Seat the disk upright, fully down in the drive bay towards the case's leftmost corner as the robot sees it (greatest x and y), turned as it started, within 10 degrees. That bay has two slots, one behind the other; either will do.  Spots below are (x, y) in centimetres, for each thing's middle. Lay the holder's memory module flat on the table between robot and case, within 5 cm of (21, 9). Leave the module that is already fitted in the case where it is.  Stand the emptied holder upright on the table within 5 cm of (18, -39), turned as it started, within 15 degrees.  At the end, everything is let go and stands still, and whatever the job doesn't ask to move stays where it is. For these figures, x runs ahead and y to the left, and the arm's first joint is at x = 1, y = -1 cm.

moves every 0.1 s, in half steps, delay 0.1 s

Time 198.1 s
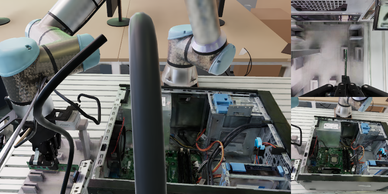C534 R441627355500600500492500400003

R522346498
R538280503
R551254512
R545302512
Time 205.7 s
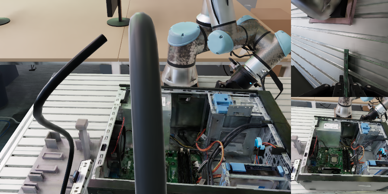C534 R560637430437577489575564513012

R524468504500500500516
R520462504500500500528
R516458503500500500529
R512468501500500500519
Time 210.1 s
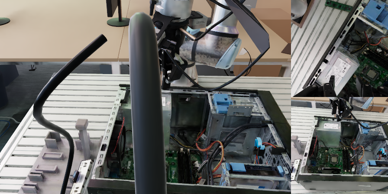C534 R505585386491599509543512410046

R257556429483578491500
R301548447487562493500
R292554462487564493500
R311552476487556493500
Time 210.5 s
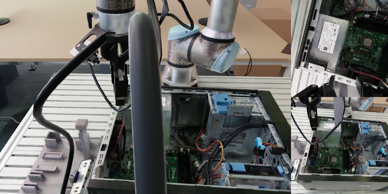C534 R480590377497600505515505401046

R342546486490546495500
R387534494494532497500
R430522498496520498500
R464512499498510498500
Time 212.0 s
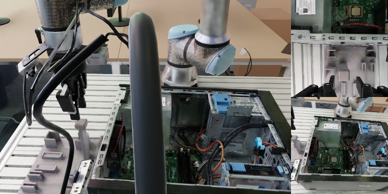C534 R457598374500600500492500400046

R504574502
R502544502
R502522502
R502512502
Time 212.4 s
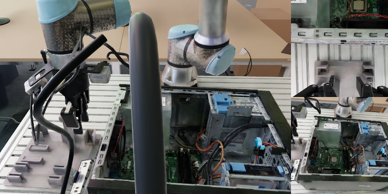C534 R457610374500600500492500400046

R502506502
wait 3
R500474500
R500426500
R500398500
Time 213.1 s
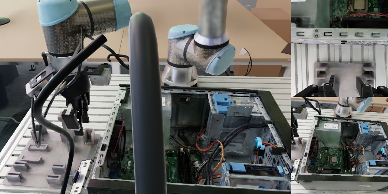C534 R457611374500600500492500400046

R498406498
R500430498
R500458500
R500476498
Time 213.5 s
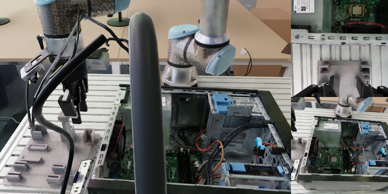C534 R457601374501600500492500400046

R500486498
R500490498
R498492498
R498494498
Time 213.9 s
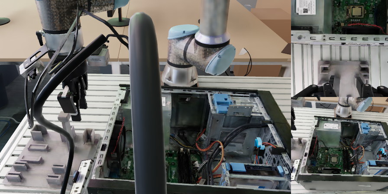C534 R457599374501600500492500400046

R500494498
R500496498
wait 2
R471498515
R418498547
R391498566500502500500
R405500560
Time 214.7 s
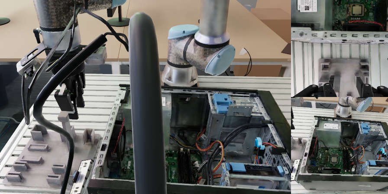C534 R456598375500600500492500400046

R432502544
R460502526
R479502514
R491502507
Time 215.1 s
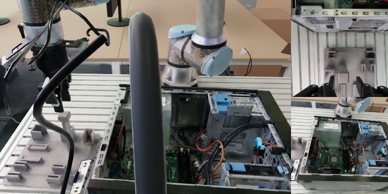C534 R445598382500600500491500400046

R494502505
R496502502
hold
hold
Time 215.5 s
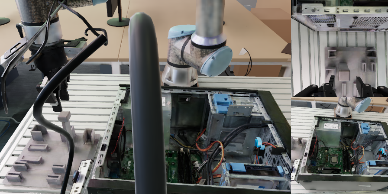C534 R444598382500600500491500400046

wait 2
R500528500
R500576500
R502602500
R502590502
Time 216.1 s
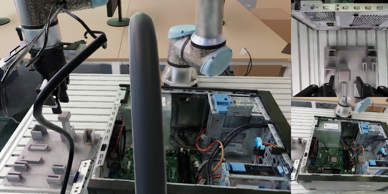C534 R443602382500600500491500400046

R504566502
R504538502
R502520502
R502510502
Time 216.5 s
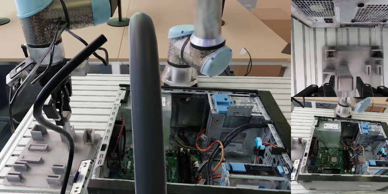C534 R443610382500600500491500400046

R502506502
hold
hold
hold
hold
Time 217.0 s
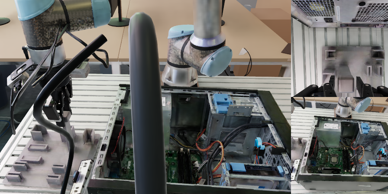C534 R443611383500600500491500400046

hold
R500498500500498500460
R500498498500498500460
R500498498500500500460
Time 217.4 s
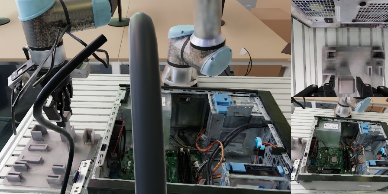C534 R444612383500600500491500400046

hold
R500498498500500500469
R500498498500500500469
R500498498500500500469
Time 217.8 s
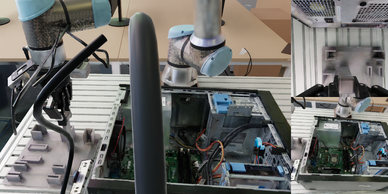C534 R444612383500600500492500400031

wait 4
R500486500
R498474500
R498464500
R498454500
R498460500
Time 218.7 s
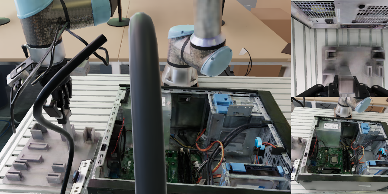C534 R444609383501600500492500400031

R498470500
R500480500
R500488500
R500492500
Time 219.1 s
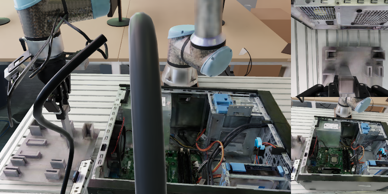C534 R444606383501600500492500400031

R500496500
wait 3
R494496521
R484490574
R479486648
R481486726
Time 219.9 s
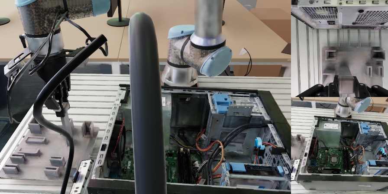C534 R443605385500600500492500400031

R498490783
R506496732
R531504740
R550514727
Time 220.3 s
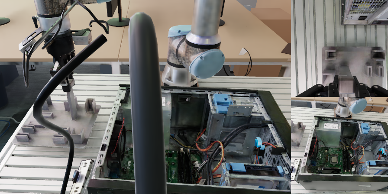C534 R441603414500600500492500400031

R560520712
R559520672500498500490
R546518614
R530512568
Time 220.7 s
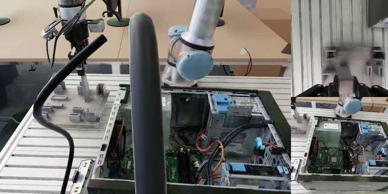C534 R447604439500600500492500400031

R517508535
R510506517
R505504508
R504504504
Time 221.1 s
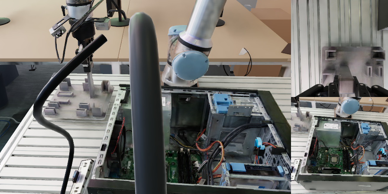C534 R449605445500600500492500400031

R502504502
R502504502
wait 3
R502506502
R500508502
R500512500
R500512500
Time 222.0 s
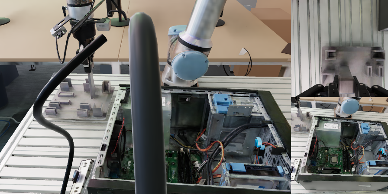C534 R450606445500600500493500400031

R500514500
R500512500
R500512500
R500510500
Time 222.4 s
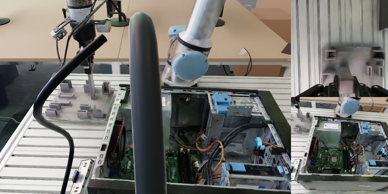C534 R450607445500600500493500400031

R500510500
R500510500
R500508500
R500508500
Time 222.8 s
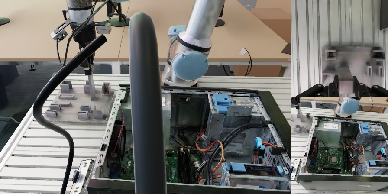C534 R450608445500600500493500400031

R500508500
R500508500
R500510500
R500510500
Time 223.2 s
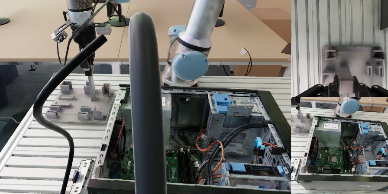C534 R450609445500600500493500400031

R500508500
R500506500
R500504500
hold
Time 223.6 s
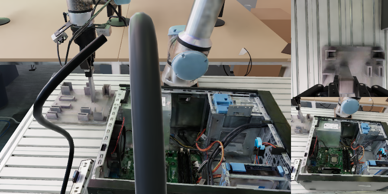C534 R450610445500600500493500400031

hold
hold
R500500500500500500529
R500500500500500500529
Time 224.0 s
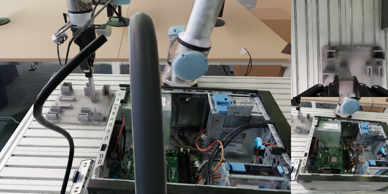C534 R450610445500600500493500400031

R500500500500500500529
R500500500500500500529
R502500500500500500523
R502500500500500500506
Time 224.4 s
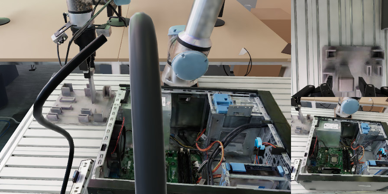C534 R450610445500600500493500400057

hold
hold
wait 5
R500488500500500500528
R500476500500500500527
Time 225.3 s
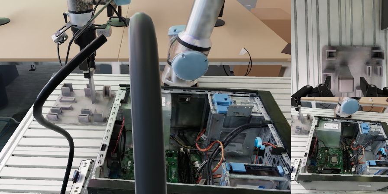C534 R450610445500600500493500400060

R498464500500500500527
R496454500500500500527
R496450500500500500512
R498456500
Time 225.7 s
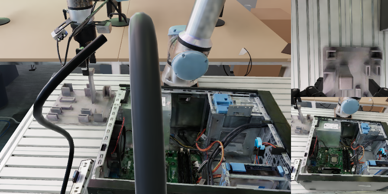C534 R450607445500600500493500400087

R498456500
R498456500
R498452500
R498450500
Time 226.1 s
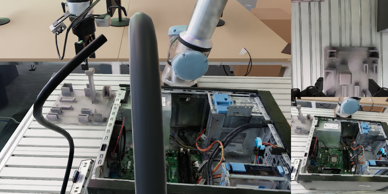C534 R450602445500600500493500400087

R498448500
R498456500
R498468500
R498478500
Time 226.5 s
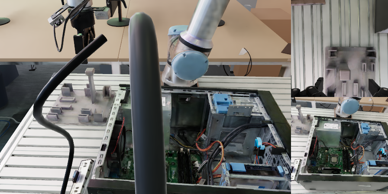C534 R450596445500600500493500400087

R498488500
R498492500
R498496500
R498496500
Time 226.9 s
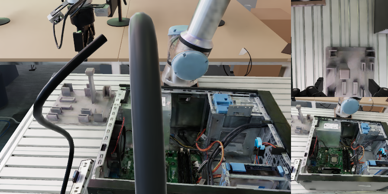C534 R450595445500600500493500400087

R496496500
R496498500
R496498500
hold
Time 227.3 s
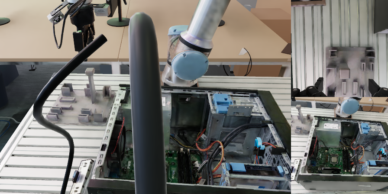C534 R450594445500600500493500400087

hold
hold
hold
hold
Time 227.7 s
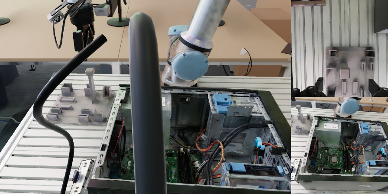C534 R450594445500600500492500400087

hold
hold
hold
hold
